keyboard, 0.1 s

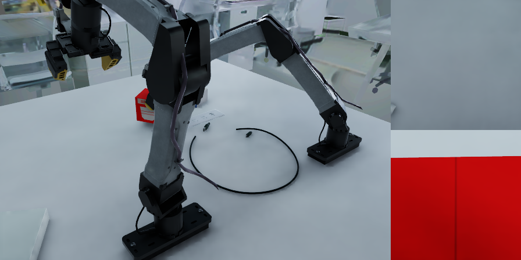R -140 493 1106, -63 74 22, 30 -2 95, 81. L -254 263 762, -28 87 40, 79 -2 61, 94. Camera 589, 0 48 88, 100 0 0

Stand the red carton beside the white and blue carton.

R> a1 w13 e2 x4
